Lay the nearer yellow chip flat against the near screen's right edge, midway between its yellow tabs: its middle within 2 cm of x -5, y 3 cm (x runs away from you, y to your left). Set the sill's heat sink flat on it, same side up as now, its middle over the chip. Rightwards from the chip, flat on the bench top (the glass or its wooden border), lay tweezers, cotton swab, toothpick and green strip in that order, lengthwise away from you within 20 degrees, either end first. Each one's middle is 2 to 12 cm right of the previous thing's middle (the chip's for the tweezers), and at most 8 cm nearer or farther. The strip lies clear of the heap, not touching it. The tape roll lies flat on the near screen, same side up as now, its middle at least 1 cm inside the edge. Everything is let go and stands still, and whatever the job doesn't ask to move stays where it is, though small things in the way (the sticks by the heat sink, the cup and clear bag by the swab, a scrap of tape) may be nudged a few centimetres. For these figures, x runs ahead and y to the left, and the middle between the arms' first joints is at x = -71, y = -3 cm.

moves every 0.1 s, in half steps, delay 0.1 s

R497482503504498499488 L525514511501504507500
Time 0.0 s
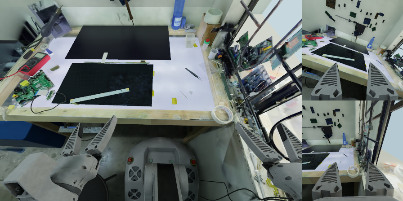C561 R579592276502535593600504496119e551550115 L450594279506538592594467508119e458552118

R494466505510498500488 L549526525501508514500
R491458505510498500495 L555530529504508517500e430536522
R487462503510496500489 L557528531505510519500e429540527
R488458505510496500489e517488489 L561530530504512520500
R490460503510496500495e520490489 L560530531504510517500
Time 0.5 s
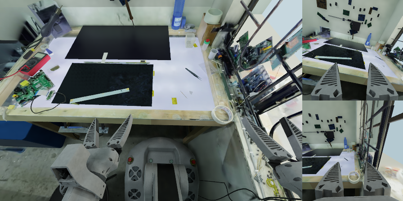C561 R577582277500527596600503499095e552548114 L464602286507537593598481500119e449559123

R490458503510496500489 L558528533504510517500
R491460505510498500489 L558526533505510519500
R489460506510496500495 L558526533504508517500
R488458505510496500488 L559526534501506514495
R490456503513496500488 L558526535499506511495
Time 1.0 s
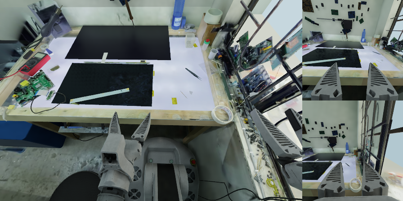C561 R575572279498518598600502502076e554547112 L479609293509536593600495493117e447571134

R490458503511496501495 L556526534498506510500
R491462505510498500489 L556526534495504507490
R491458505510498500489 L558526533491502502490
R494474502507498499495e513500497 L532514523494500502500e509528542
R493474504507498499500e516502497 L531512521494500502500
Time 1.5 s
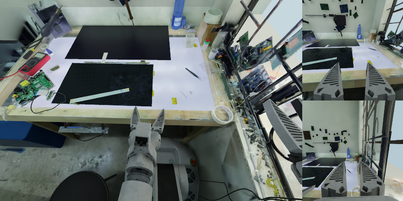C561 R573562280496509599600502504059e554547112 L492615300510541591599499490104e451581146

R496484501e509502498 L526512512496502501491e498520533
R498492501e503500500 L509504508498500501490e485512523
L527512514496502501495
Re503500500 L529512513e501516533
L535514520494502499500
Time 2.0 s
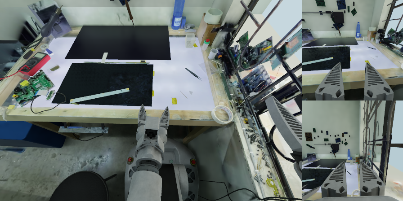C561 R572560280495508600600501505059e556547112 L498617303511544589599499489094e451585154

Re503500500 L527512514e507516536
Re502500499 L512504508e492510525
L527510514496500501500
Re503500500 L527512511496502501490e507514536
Re502500499 L511504507498500501490e490508526
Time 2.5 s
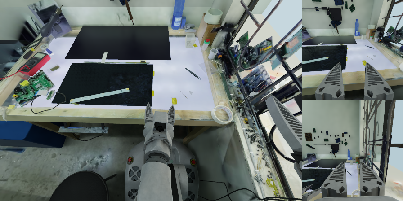C561 R572560281495507600600502505059e556547112 L505619307512547588599498488089e453589162

L524510514494500502500
Re502500499 L529512513e508510535
L538512521494502499500
Re503500500 L526510515e507508533
Re503500500 L514504507e492506522
